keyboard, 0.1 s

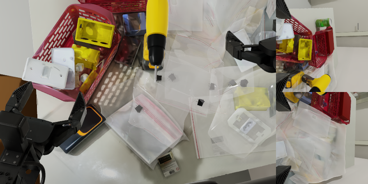R 264 641 363, -21 59 78, 97 0 26, 108. L -174 634 217, 20 34 92, 98 0 -21, 108. Camera 846, 0 95 30, 100 0 0

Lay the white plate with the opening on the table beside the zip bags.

L> a5 f1 w5 k3 e5 j2 x8
